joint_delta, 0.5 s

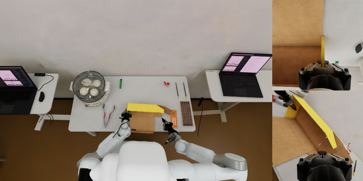R joints -30 8 -64 115 23 5 32, 412 -239 113, 80 38 -46, 59 -58 55, 0. L joints 58 -68 13 -101 141 -23 45, 507 76 73, 82 -3 -57, 4 100 -1, 9. Camera 58 -16 1413, 43 1 -90, 3 -100 0

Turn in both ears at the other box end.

R544482539434734540283500 L500500500500500500500491
